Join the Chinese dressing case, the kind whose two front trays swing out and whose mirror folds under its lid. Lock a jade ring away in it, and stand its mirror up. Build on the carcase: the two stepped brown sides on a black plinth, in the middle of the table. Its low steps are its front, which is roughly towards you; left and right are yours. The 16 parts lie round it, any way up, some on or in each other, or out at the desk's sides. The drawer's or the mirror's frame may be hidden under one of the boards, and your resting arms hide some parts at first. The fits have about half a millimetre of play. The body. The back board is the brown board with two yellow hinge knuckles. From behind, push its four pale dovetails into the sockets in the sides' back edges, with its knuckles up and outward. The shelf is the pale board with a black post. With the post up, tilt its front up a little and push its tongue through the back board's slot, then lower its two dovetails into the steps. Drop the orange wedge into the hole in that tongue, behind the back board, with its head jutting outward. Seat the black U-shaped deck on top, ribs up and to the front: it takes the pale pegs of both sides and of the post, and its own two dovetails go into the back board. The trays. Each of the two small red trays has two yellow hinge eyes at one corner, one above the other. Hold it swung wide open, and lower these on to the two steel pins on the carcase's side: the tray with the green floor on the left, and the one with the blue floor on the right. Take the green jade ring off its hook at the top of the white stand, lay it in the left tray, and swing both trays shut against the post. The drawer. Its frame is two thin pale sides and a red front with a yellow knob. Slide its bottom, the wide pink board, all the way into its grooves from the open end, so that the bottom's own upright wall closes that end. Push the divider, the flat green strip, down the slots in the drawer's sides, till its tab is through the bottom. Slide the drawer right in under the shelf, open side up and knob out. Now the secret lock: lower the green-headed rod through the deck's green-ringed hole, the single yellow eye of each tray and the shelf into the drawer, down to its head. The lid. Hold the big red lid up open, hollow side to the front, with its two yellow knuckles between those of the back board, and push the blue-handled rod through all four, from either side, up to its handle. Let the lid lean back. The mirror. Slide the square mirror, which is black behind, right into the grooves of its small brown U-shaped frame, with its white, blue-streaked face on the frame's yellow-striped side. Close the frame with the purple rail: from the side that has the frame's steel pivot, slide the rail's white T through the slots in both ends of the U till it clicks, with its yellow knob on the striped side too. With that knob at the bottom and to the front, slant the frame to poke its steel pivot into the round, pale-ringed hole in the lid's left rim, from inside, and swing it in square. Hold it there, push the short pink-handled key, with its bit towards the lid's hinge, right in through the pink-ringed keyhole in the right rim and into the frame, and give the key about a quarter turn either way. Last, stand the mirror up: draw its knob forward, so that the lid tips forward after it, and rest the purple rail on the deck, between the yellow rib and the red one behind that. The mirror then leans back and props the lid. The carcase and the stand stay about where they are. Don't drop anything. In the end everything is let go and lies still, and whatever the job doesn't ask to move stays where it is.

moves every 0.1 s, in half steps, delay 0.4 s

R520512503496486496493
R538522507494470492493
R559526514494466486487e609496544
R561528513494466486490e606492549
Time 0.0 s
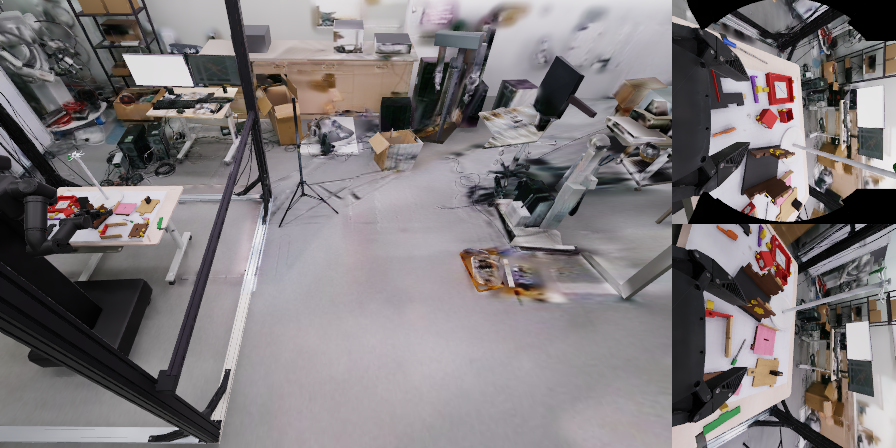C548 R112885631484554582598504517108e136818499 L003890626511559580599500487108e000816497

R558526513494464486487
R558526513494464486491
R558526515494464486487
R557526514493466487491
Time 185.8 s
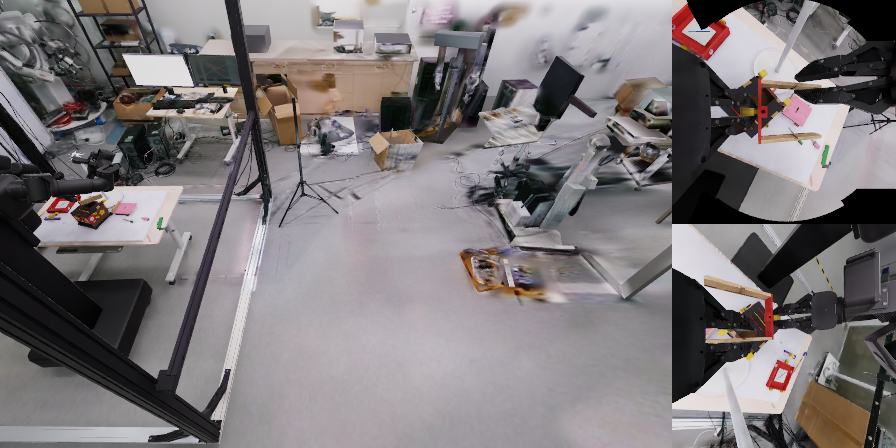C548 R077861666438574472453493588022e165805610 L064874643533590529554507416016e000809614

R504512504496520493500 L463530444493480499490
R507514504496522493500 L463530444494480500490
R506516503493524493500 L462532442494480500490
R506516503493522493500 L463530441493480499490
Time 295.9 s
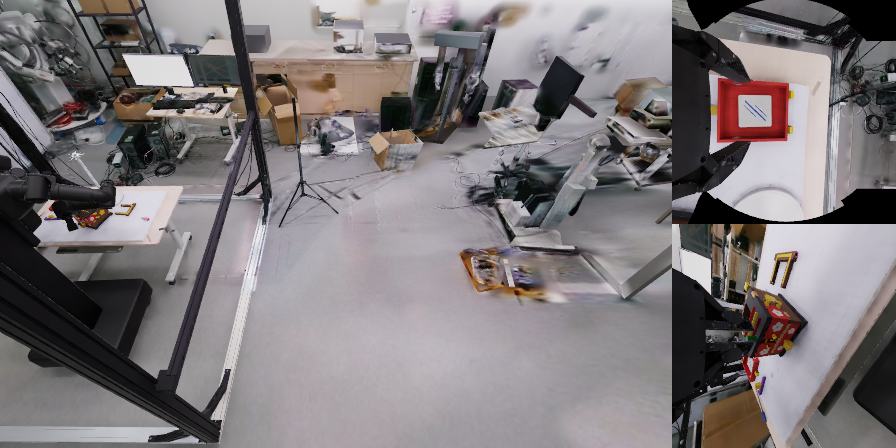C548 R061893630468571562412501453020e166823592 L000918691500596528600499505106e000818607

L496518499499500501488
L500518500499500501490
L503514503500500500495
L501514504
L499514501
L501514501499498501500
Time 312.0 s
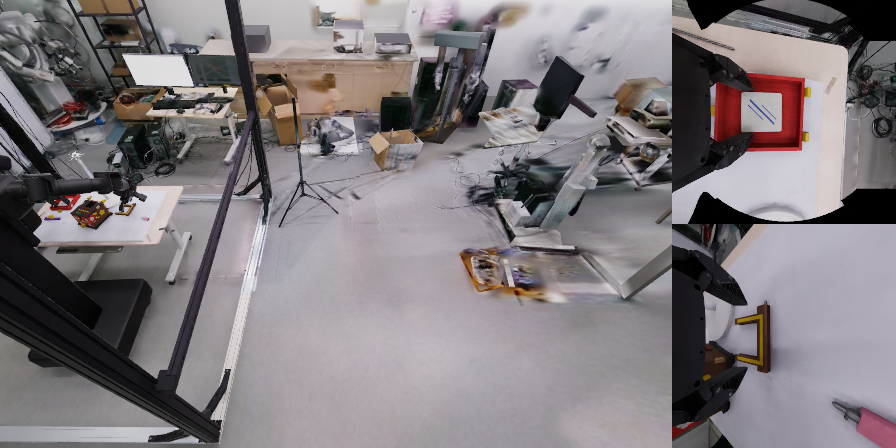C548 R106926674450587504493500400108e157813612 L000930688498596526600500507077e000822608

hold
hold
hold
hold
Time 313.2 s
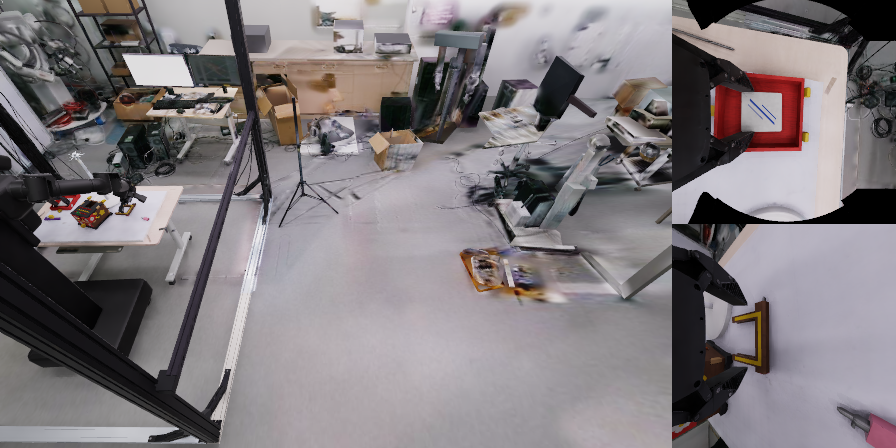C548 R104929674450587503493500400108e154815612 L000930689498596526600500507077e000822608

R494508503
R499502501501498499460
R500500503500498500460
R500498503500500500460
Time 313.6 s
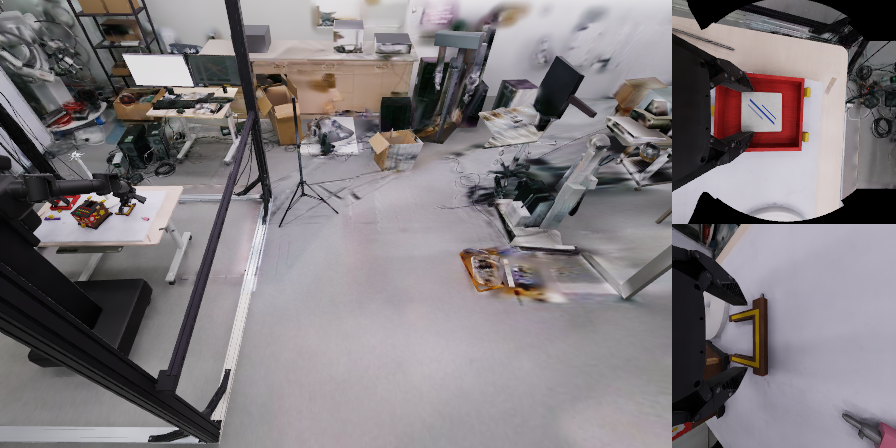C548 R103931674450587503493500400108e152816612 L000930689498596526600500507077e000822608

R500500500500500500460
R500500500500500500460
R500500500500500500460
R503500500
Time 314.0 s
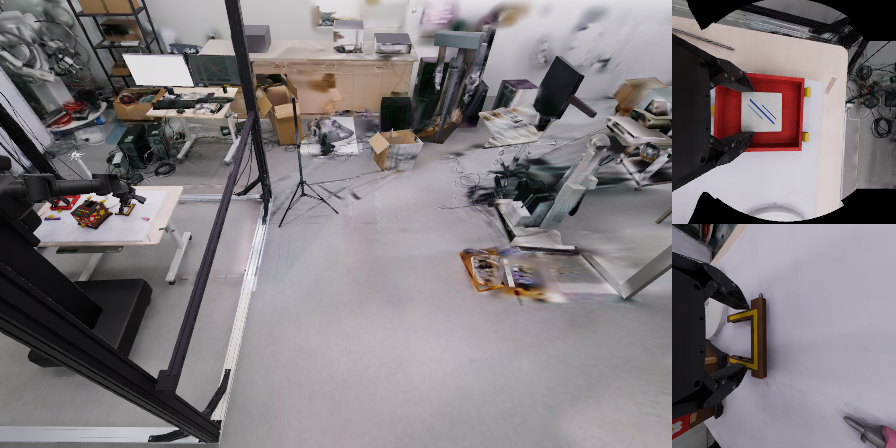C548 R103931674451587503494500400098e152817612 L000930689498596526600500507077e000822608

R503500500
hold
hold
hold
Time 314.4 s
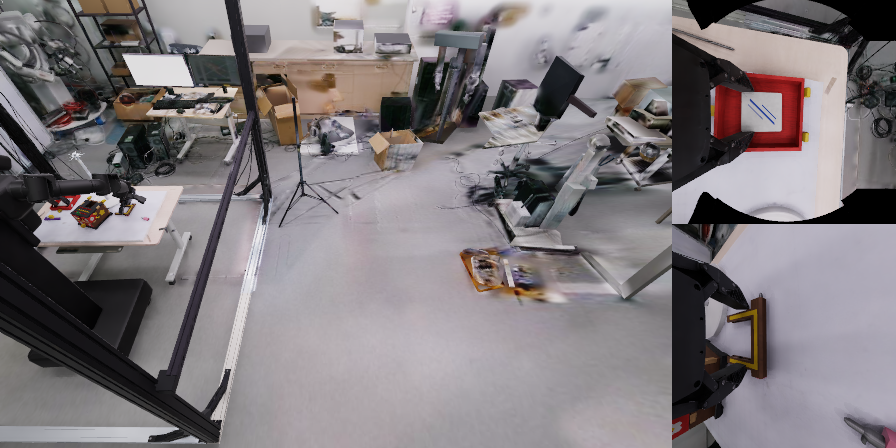C548 R103931673451587503494500400098e152816612 L000930689498596526600500507077e000822608

R501468501
R501444501
R499450507
R496476507 L500486500
R496494504 L500474500
R499496504 L499466501
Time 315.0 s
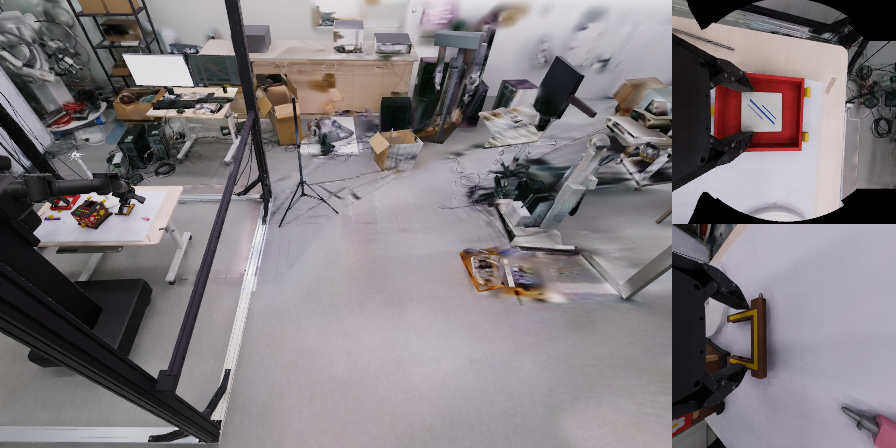C548 R104927672452588502494499400098e154814612 L000930689498596526600500507077e000822608

R499496504 L497468500
R499496504 L499472501
R497498503 L499484501
R497498503 L499486501
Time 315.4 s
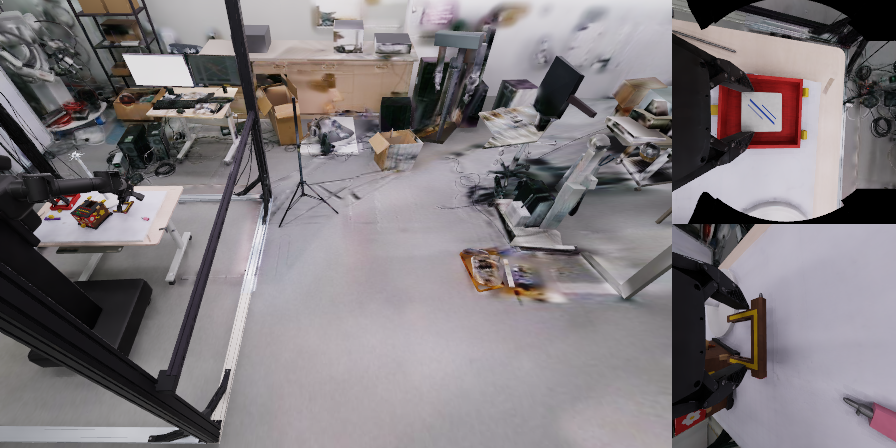C548 R103924673451587503495500400098e158811612 L000926688498597526600500507077e000821607

R499496501 L497484500
R499496501 L496482501
R499498504 L499484501
R499498504 L499484501
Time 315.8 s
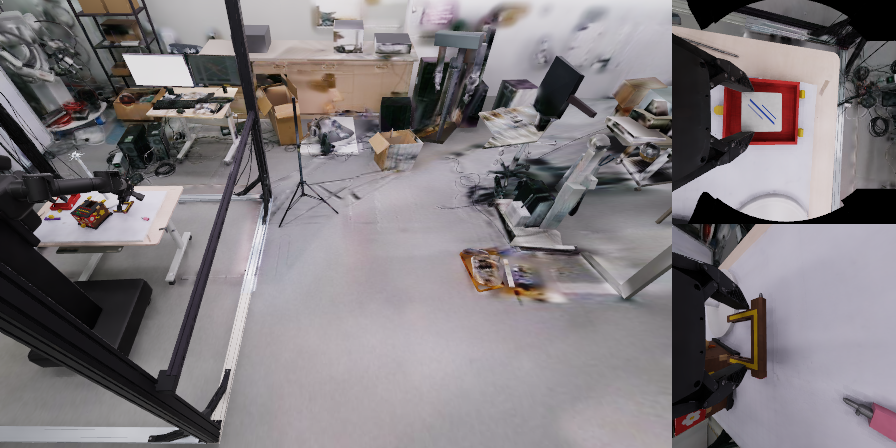C548 R103924673451587503495500400098e158811612 L000922688498597526600500506077e000820606

R499498504 L499484501
R497496503 L496490501
R497496503 L499494501
R497496503
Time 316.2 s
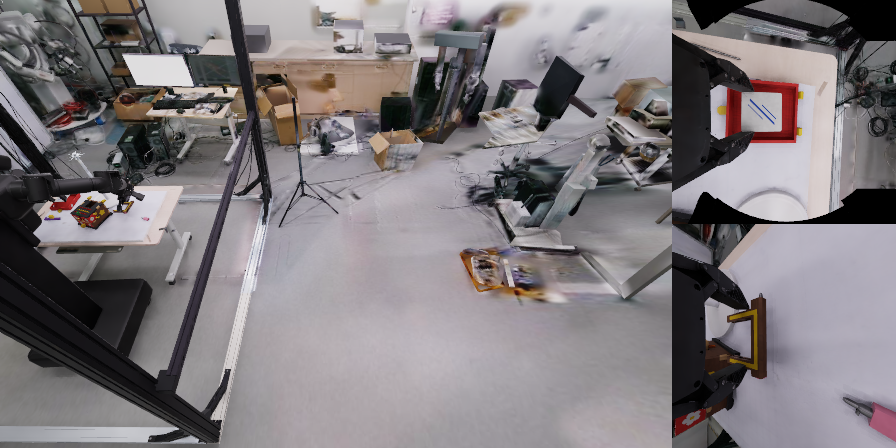C548 R103924673451587503494500400098e158811612 L000919688498597526600500506077e000819606

R497496503
R497496503
R497498503
R497498503
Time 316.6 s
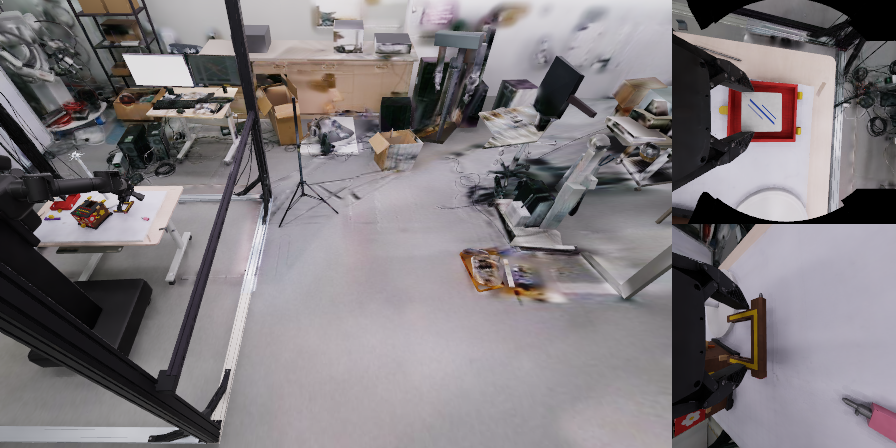C548 R103924673451587503494500400098e159810611 L000918688498596526600500506077e000819605

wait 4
R500470489506498500490 L508492494501510504490
R501442479511496500490 L520484489504518507490
R506428475514496500490 L527480484506522508490
R503456483508498500490 L517490486503514506490
R501458482508496500490 L517490489503514506490
R504446476511496500490 L520486486503520508490
R506430472513496499490 L528482483506524508490
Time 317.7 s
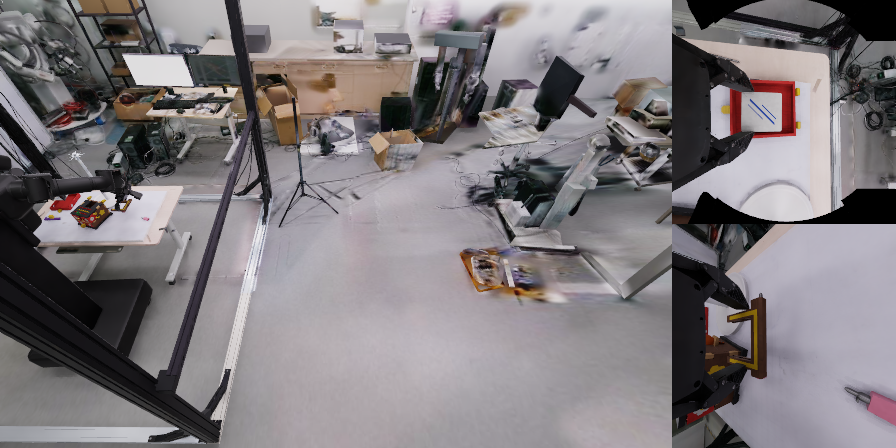C548 R103915670451587508496507400098e166806608 L000914687497596529600504497077e000818604

R503456483507498499490 L516490490503514506490
R499456484508498500490 L516490487503514506490
R501444476514496500490 L521484484504520507490
R500434472514496500490 L528480486506522508490
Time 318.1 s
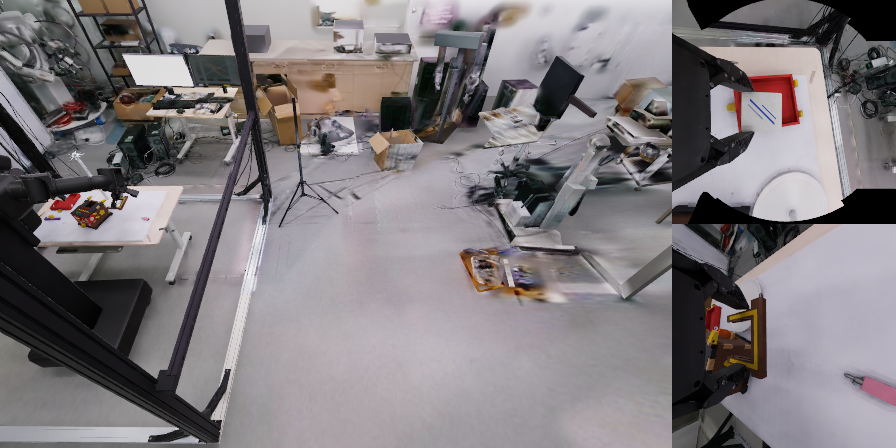C548 R104904665451586513498514401098e175798602 L000911685497595532598509483077e000818602

R472458480514496500490 L527480484504524510490
R442478490517494500490 L530478484506526508490
R432488489514494500490 L527478487506522508490
R434486493514494500490 L527480484506520508490
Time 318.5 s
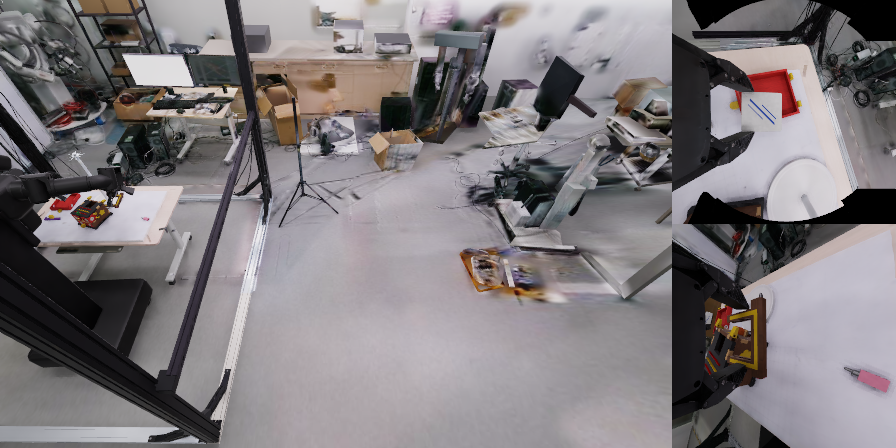C548 R104894661451585518500521402098e180794598 L000908682496594535595514473077e000817601

R431482499514494500490 L527480487506522508490
R425478502514494500490 L525480486506524508490
R452484503508496500490e484518513 L517486491503514506490
R452482506510496501490e483520514 L518486490503514506490
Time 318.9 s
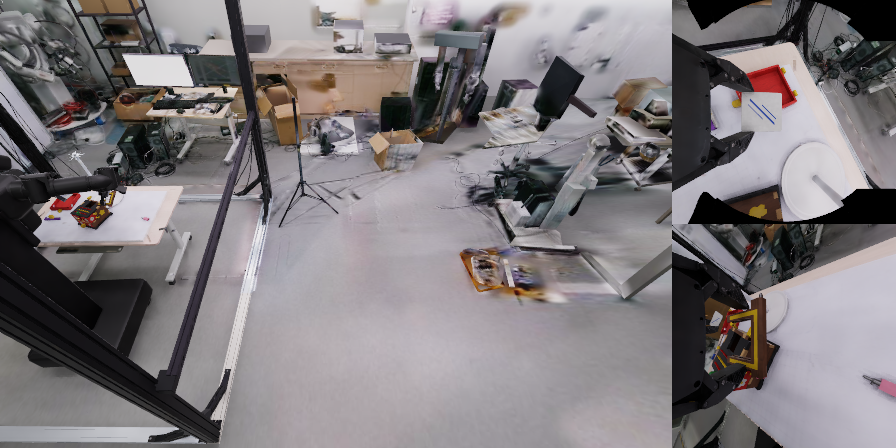C548 R092890661451583527503532405098e179793598 L003904679496592539588522459077e000816601

R443484506511498500490 L523482489504518507490
R422476502514494500490 L528480486504522507490
R451482502510496501490 L517488491503514506490
R452482503510496501490 L517486491503514506490
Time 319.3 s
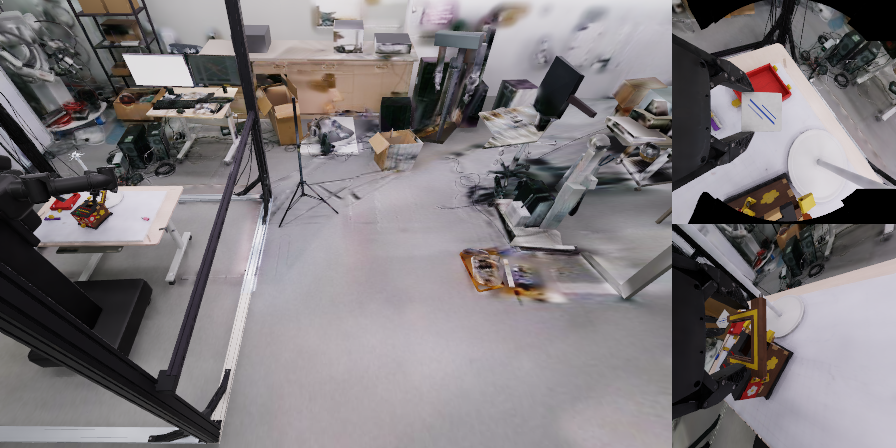C548 R082887662451581532505540408098e175796603 L007900677496590542581527449077e000815601

R443480509513498499490 L523482489504520507490
R422474504516494501490 L530478487506524508490
R451482504510496501490 L517488491504514504490
R484492501 L524484487504518507490
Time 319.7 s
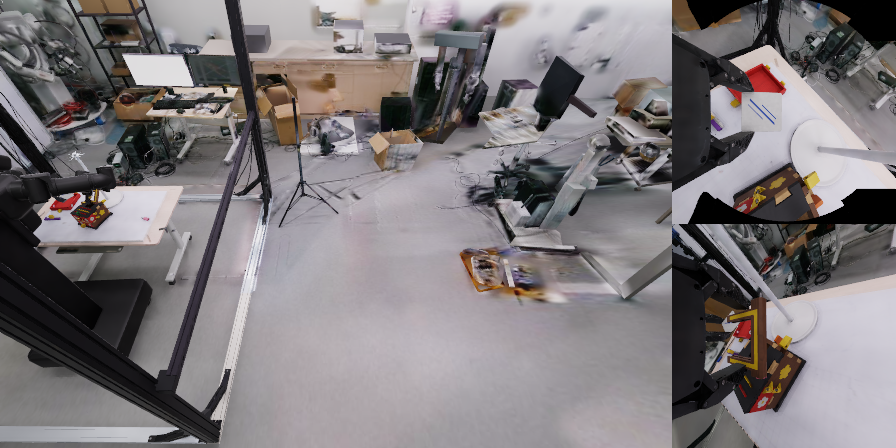C548 R071884663450578537507546412098e170799608 L011897674497589545573532440077e000814602

L532474482506528511490
L544468479507536510490
L545470477509536508490
L538474476510536507490
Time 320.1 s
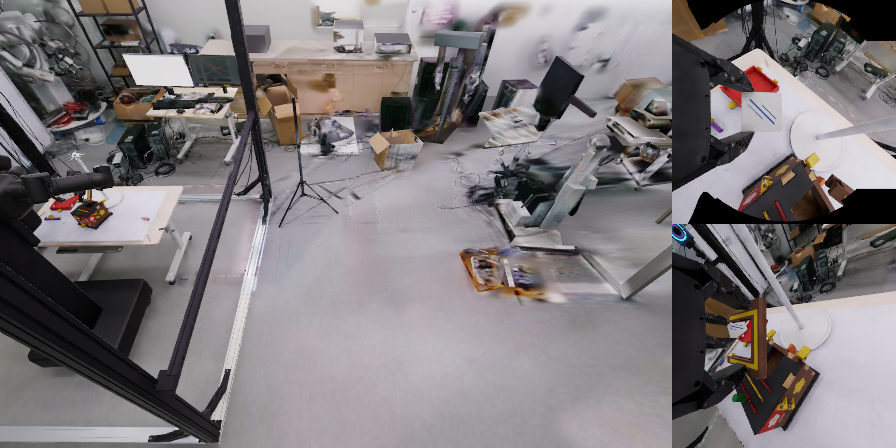C548 R061881663449576541509552415098e165801612 L014894672499588548563538432077e000812603

L535478476509536506490e487460513
L521486484504520504490e492466514
L517488489503518503490
L521486490504522501490
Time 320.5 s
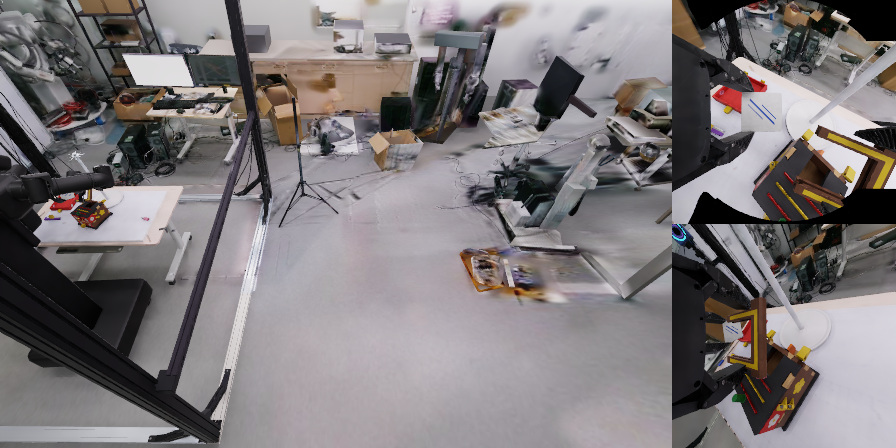C548 R061881663449576541509552415098e165801612 L023888668506585553541546421077e000808605

Re500490506 L521488484504522501490
Re500490506 L513494490504514501490
L510496490503512500490
R500504497 L510494490503512500490
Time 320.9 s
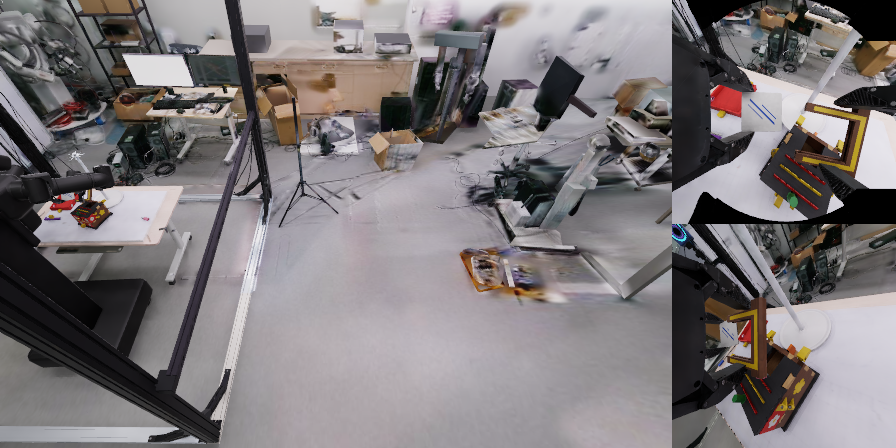C548 R061881664449575541509552415098e165801612 L028884664514583554526550417077e000803606

R499504496 L511494491501512501490
L511494491501512501490
L513492493503512500490
L511494491503512500490
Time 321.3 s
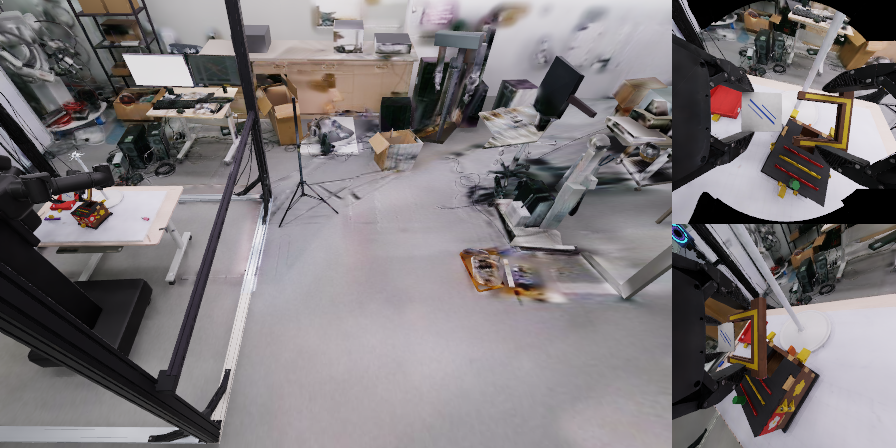C548 R061880664449575542509553415098e165800612 L030883663518582555519552417077e000800606

L506498494501508501490
hold
hold
hold
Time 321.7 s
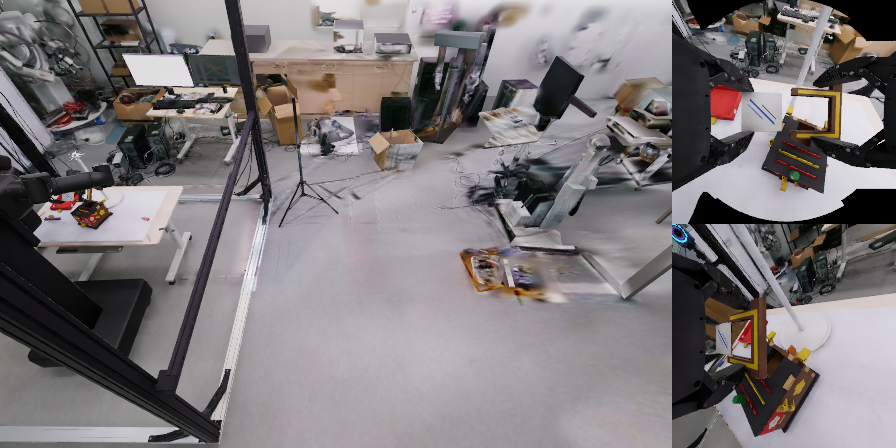C548 R061880664449575541509553415098e165800612 L033882661522581554511553416077e000798606

hold
L507498501500502500490
L511494503500506500490
L516492504499508501490
L514492503499508501490
L510496504
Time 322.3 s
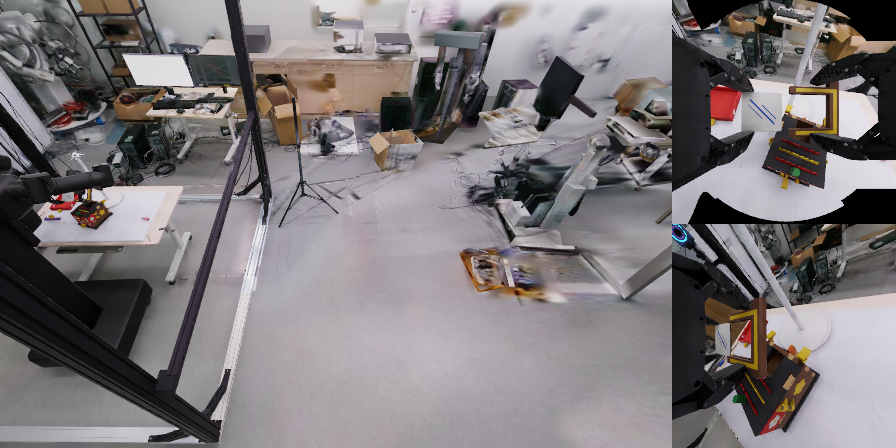C548 R061881664449575541509552415098e165800612 L033882661522581554510553416077e000797607

hold
hold
hold
hold
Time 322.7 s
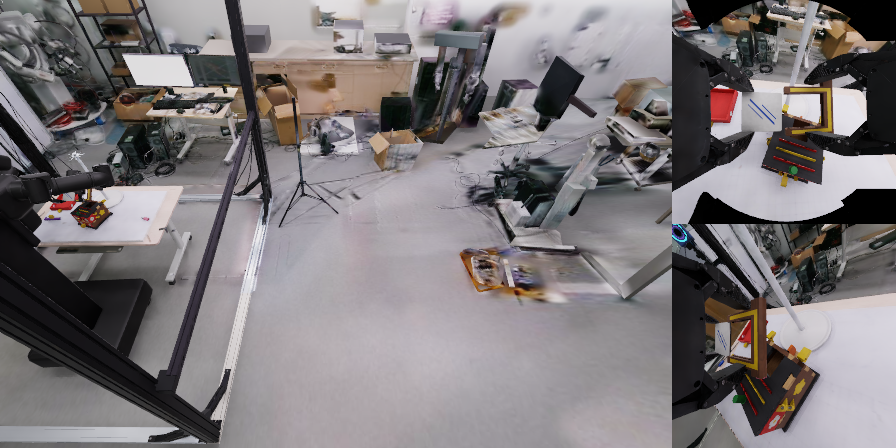C548 R061881664449575541509552415098e165800612 L035881661524582552506553415077e000795608

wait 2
L504500501
L507498501
L507498499
L506498500
L503502500
L503504503
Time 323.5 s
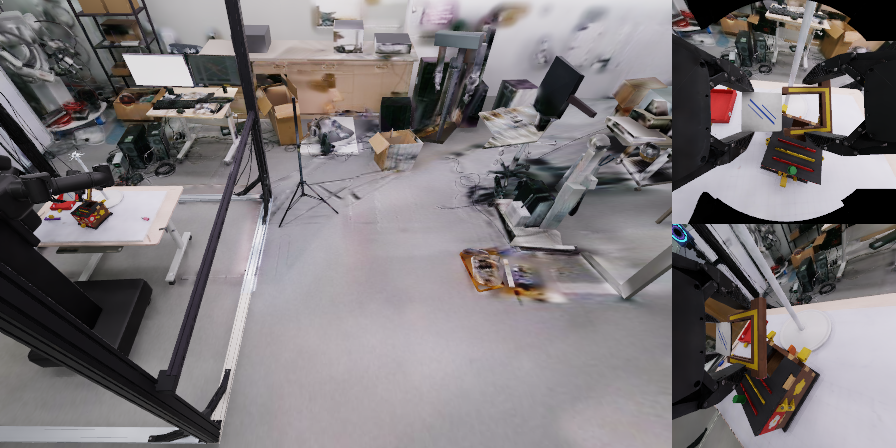C548 R061881664449575541509552415098e165800612 L036880662525582552505553415077e000795609

L503500500
L504498496
L504500499
L504504501
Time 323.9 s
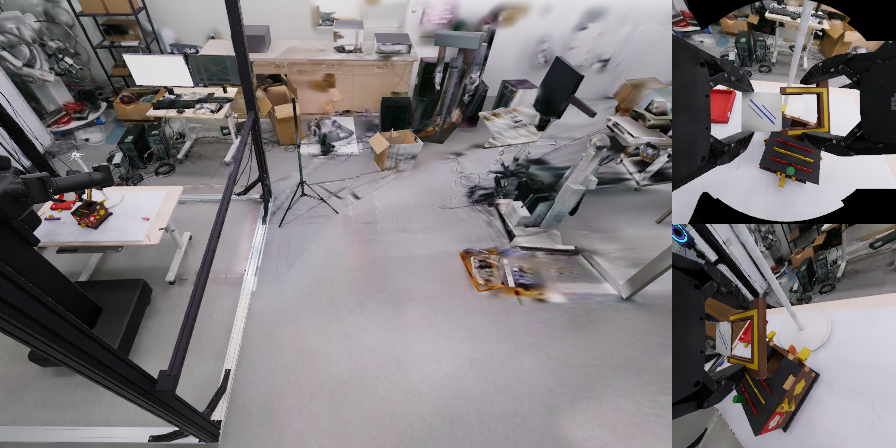C548 R061881664449575541509552415098e165800612 L037880662525582552506553415077e000796609

L504502499
L503498497
L503500497
L503502500
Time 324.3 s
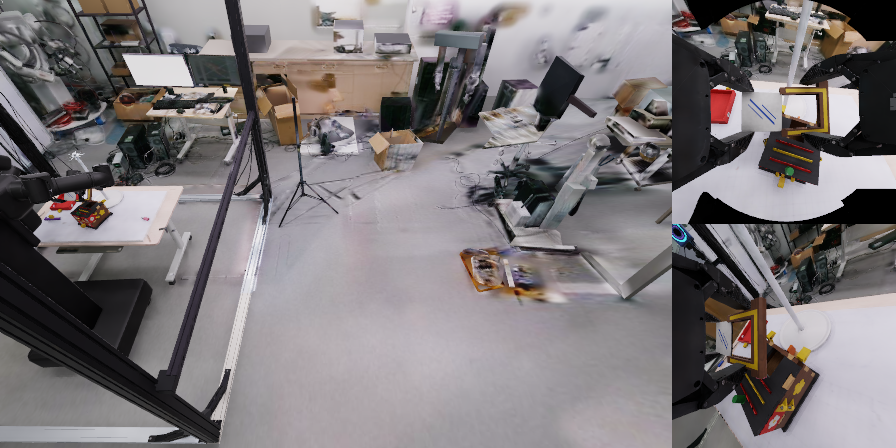C548 R061881664449575541509552415098e165800612 L037880662525582552506553415077e000796610

L504500499
L506498497
L506500500
L506504503
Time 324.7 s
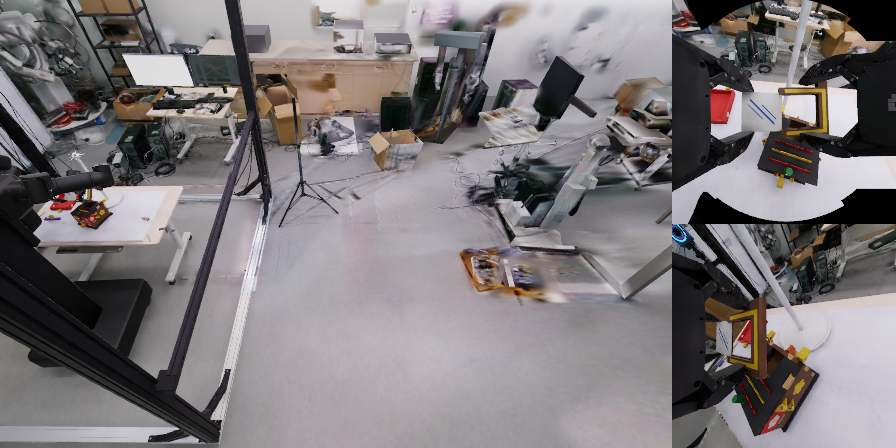C548 R061881664449575541509552415098e165800612 L038881662524582552505553415077e000796610

L504500501
L501496499
L501498501
L501502504
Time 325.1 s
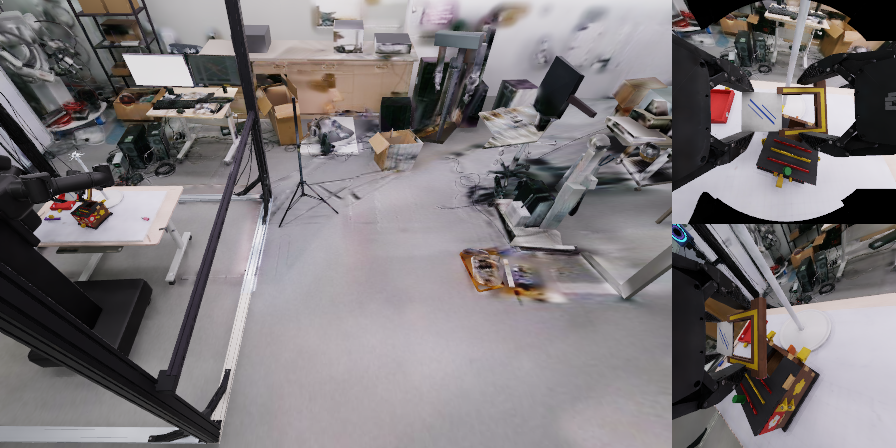C548 R061881664449576541509552415098e165800612 L039881662525582552505553415077e000796610

L503500500
L503496497
L503498500e503492506
L504502504e503492506
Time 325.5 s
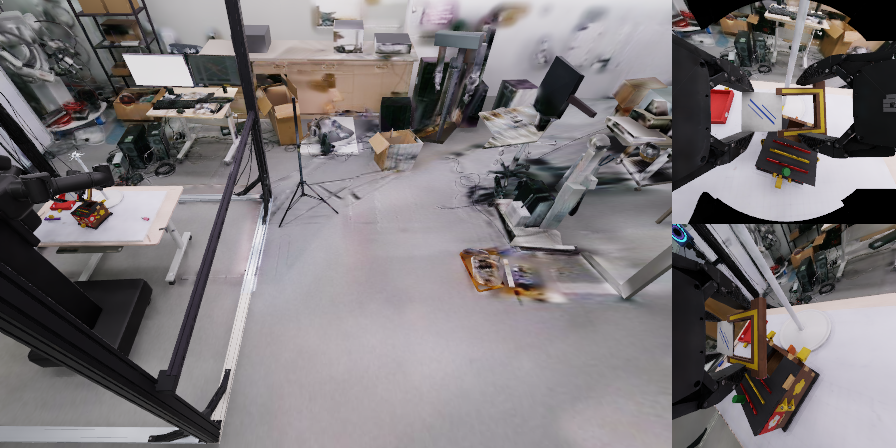C548 R061881664449576541509552415098e165800612 L039880662524582552506552415077e000796611

L506500503501500499490
L501496499501498499490
L504498499500496497490
L507502499501494496490
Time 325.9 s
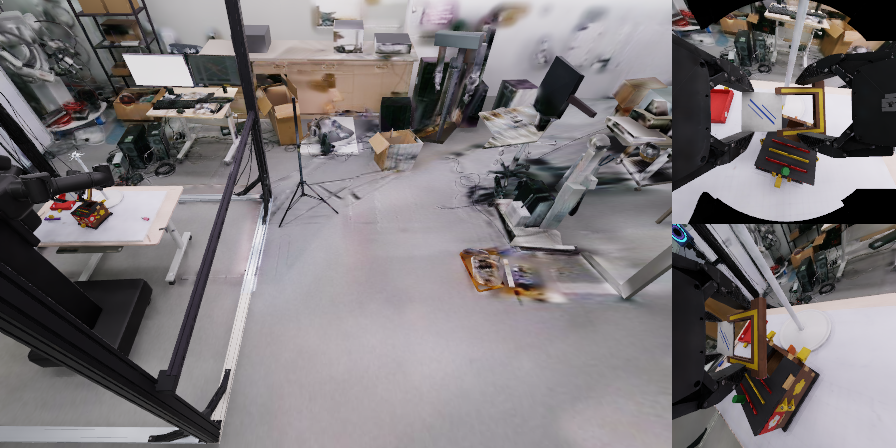C548 R061881664449575541509552415098e165800612 L040880662525582552506552415077e000796611

L510502499501494496490
L511502497500494497490
L508500500
Le501494504
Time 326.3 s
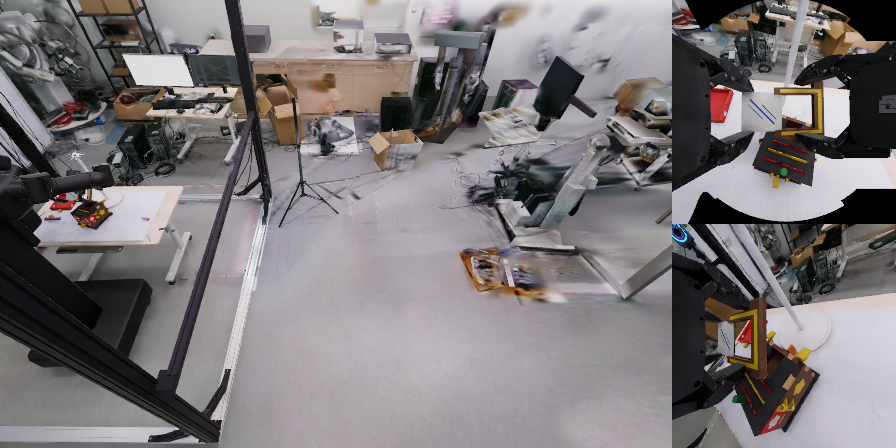C548 R061881664449575541509553415098e165800612 L040881662525581553508553415077e000797611

hold
hold
hold
hold
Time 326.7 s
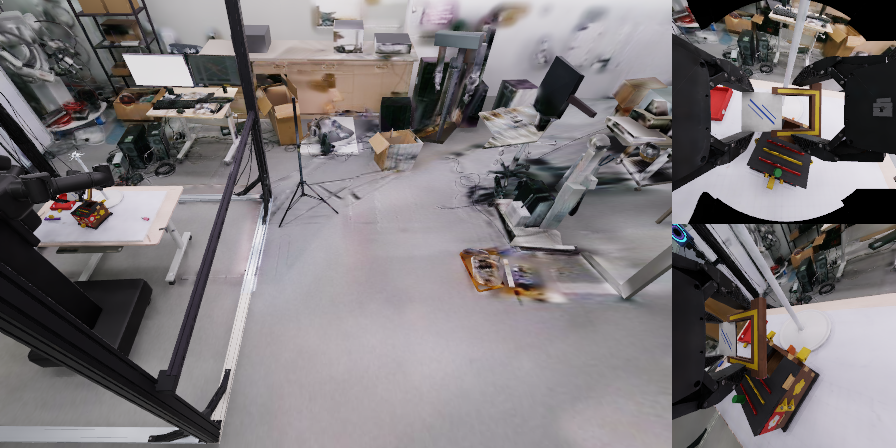C548 R061881664449575541509552415098e165800612 L042881662524581553511552416077e000799612

L507500501
L517500503
L523500503500502497490
L518500501
L514500500
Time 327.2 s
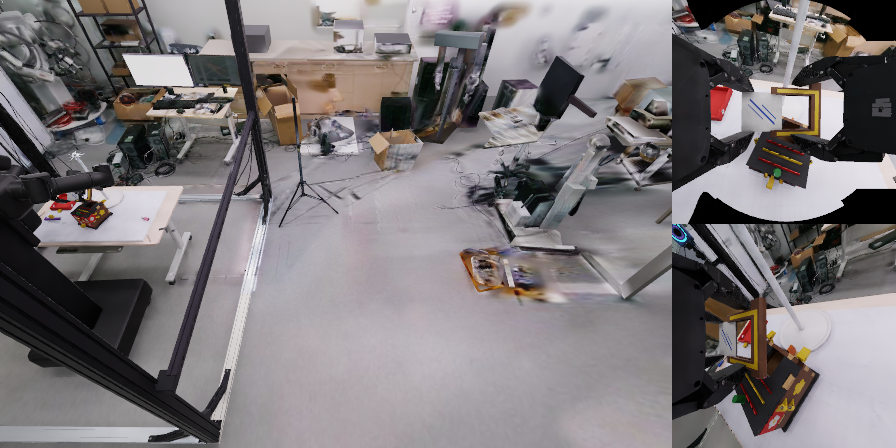C548 R061881664449575541509552415098e165800612 L042881662524581553511552416077e000798612

L516500501
L518498501
L518498501
L511500500
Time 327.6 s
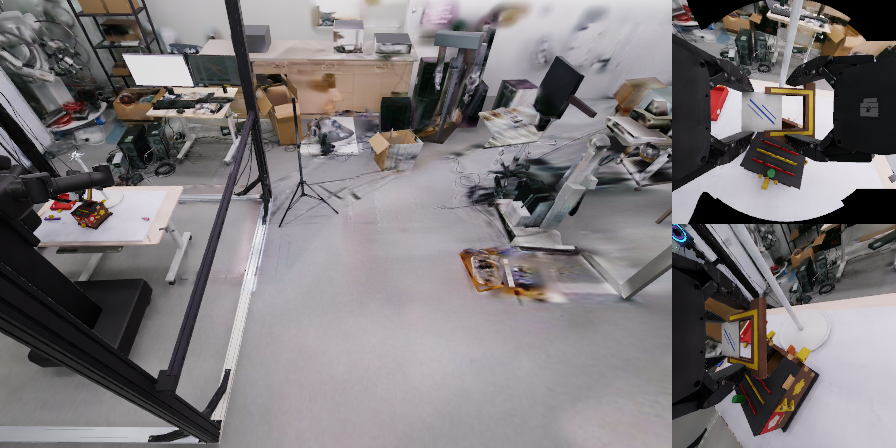C548 R061881664449576542509552415098e165800612 L045881662525581553511552416077e000799614

L504500501e503492506
Le501490504
hold
hold
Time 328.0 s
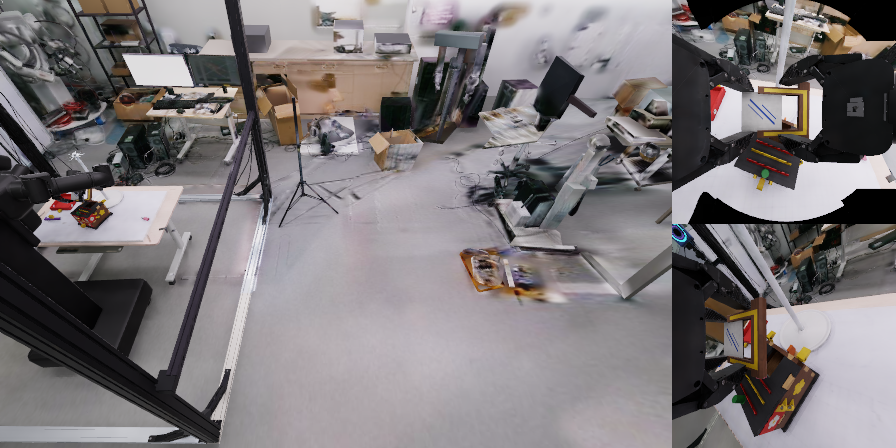C548 R061881664449575541509552415098e165800612 L048881662526581553511552415077e000800616

hold
L500500500500500500514
L500500500500500500512
L500500500500500500509
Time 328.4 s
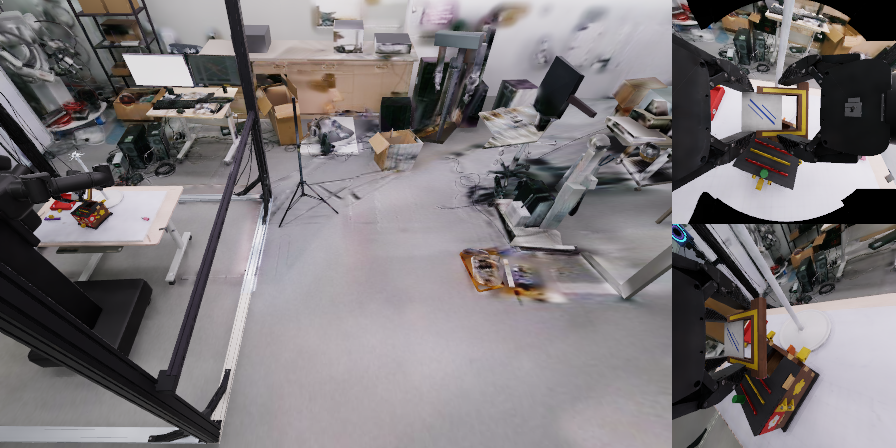C548 R061881664449575541509552415098e165800612 L049881662526581553511552415077e000799616

hold
hold
hold
hold
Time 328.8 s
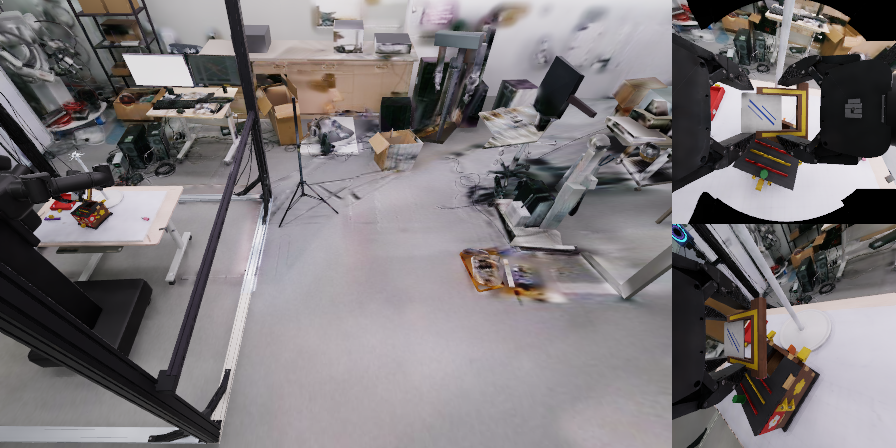C548 R061881664449575541509552415098e165800612 L049881663526581553511552415087e000799616

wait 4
L477502497
L456502496
L453502496500498500484
L472498497500498500484
L487496496500500500465
L493494499500500500472
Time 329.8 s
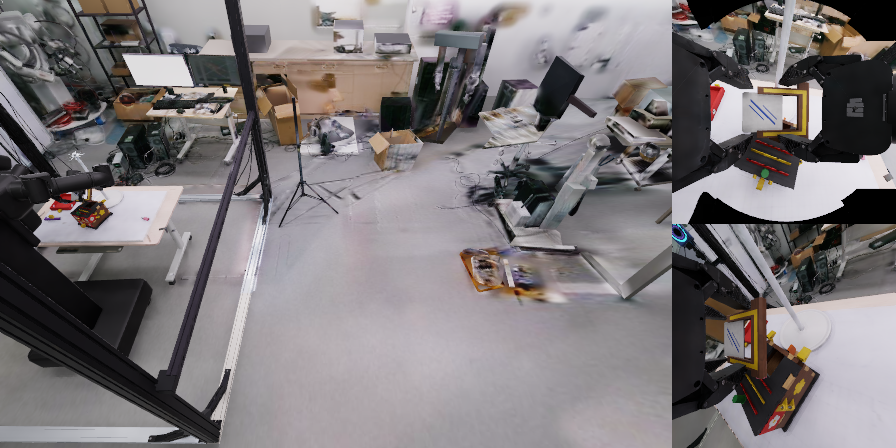C548 R061881664449575541509552415098e165800612 L044881662526581553511552415086e000798614

L494496497500500500460
L494496497500500500470
L494494497500500500461
L494494497499500501473
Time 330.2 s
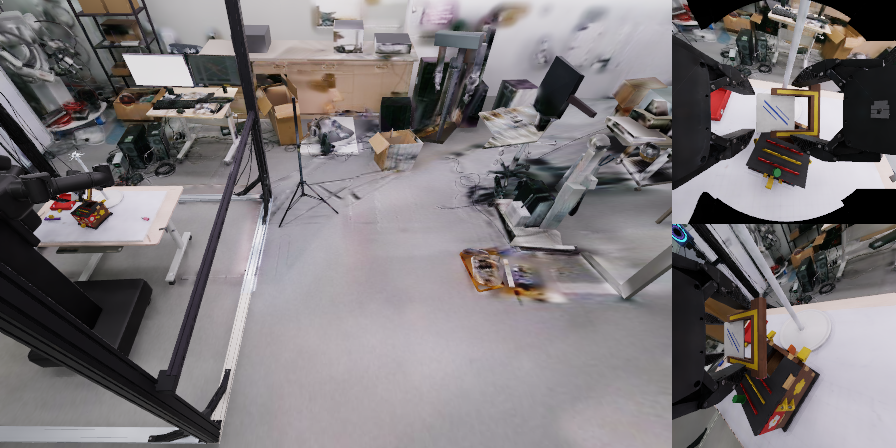C548 R061881664449575541509552415098e165800612 L042880662526580553512552416056e000796612

L504496499499500501477
L517496503501500501489
L530496504
L531500503
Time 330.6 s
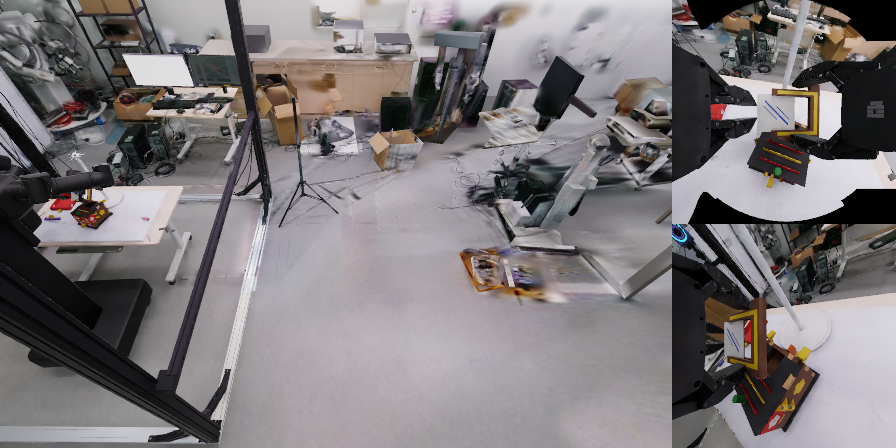C548 R061881664449575541509552415098e165800612 L041880661526581553511552415008e000796612

L520500503
L516500501
L516500501
L520500503
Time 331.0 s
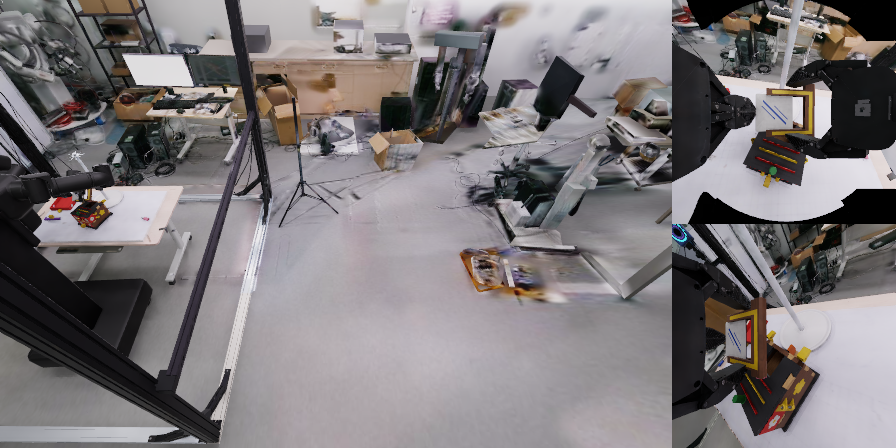C548 R061881664449575541509552415098e165800612 L046879661526581553511552416000e000798614

L511500503
L510500501e510492510
L511500503e513490513
L510498504
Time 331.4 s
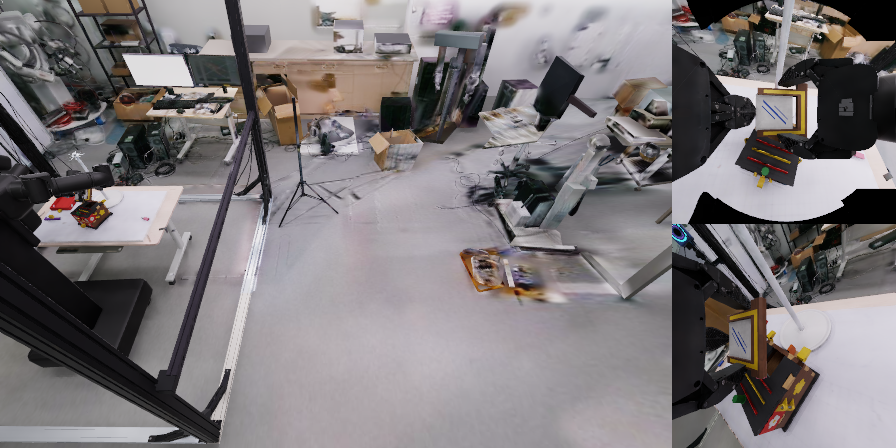C548 R061881664449575541509552415098e165800612 L049879661526581553511552416000e000799616

L508498503
L510500501
L508498503
L506498500
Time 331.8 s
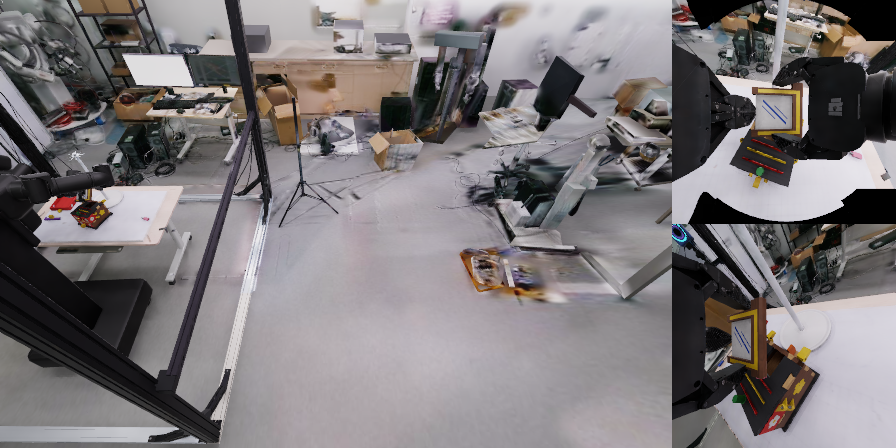C548 R061881664449575541509552415098e165800612 L051879662526581553511552416000e000798618

L504498501
L504498501
L506498500
L506498500
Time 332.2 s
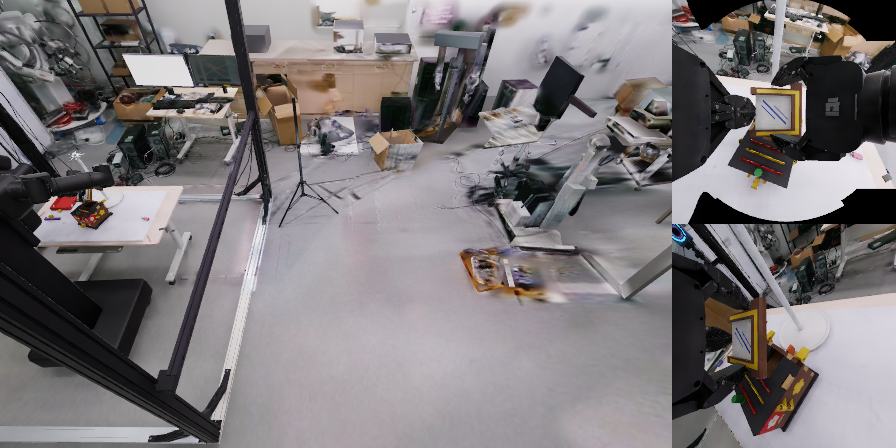C548 R061881664449576542509552415098e165800612 L052879662525581553511552415000e000798618

L504498499
L504498499
L504498501
L504496501
L504496499
L504498499
L506498500
L480490492
L455482483
R494500494499498499490 L438502486493500496514
R489498486497498500490 L434526493487502493507
R486496483497496500490 L434534496487500496506
R473492470496494499490 L434536493487500496500
R460490458494490497490 L436538493489502494500
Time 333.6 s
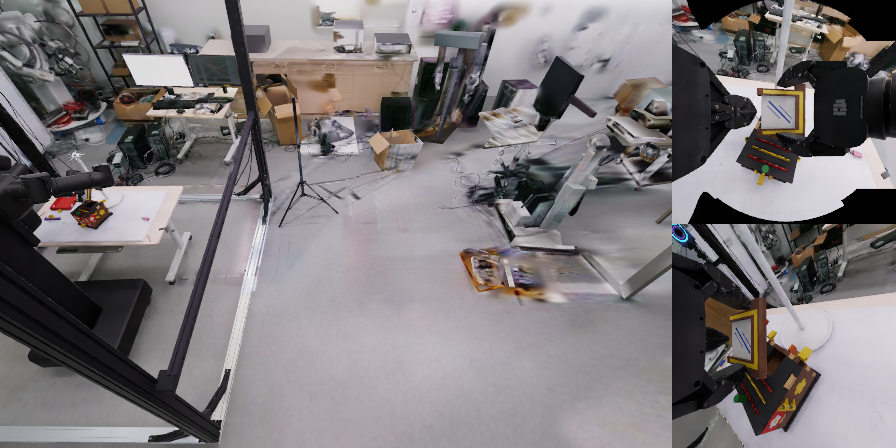C548 R060881662448576540510552415098e164800613 L044879659528582550511549414004e000795613

R449486449494488500490 L428540496487500496500
R452486452494490500490 L431542493484500496508
R453486451493490499490 L429540497486500494508
R453486451493488499490 L431540496487500496507
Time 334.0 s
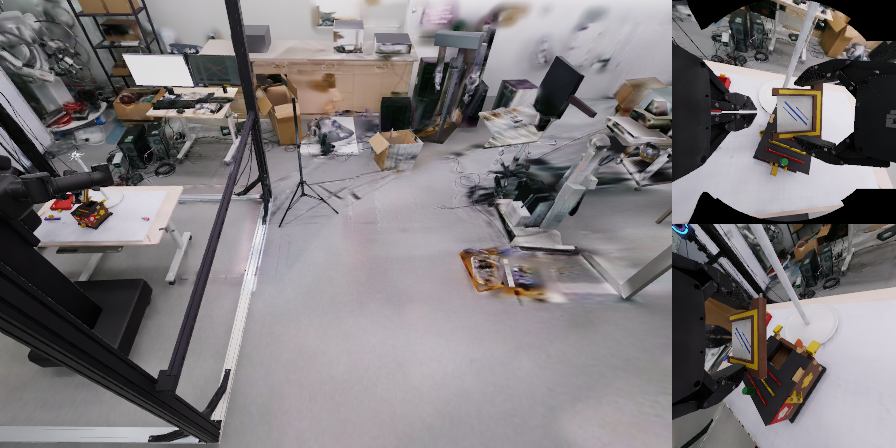C548 R053879654447578534515548414098e161801615 L033886658533585542511541409006e000791604

R450484451496488499490 L429540497487500496508
R452484452496490499490 L432540497486502494506e482510462
R450484451493490499490 L428542496486500494500e484512465
R452486452493490499490 L431542493486500494507
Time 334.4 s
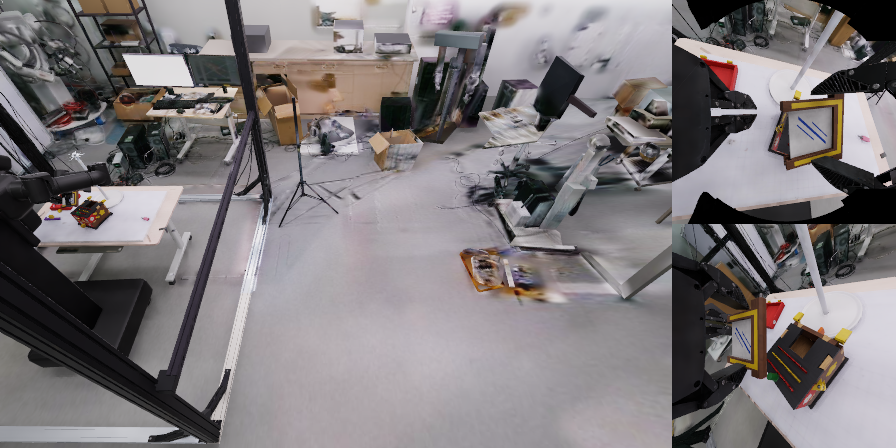C548 R044877643445580525523543413098e154802619 L021894657538587532511531405014e000790595

R449486449493488499490 L431542496487500496506
R452488449493488499490 L429542495487500496500
R472492475497494500490 L429542492484500496506
R492498497 L428542493484500496505
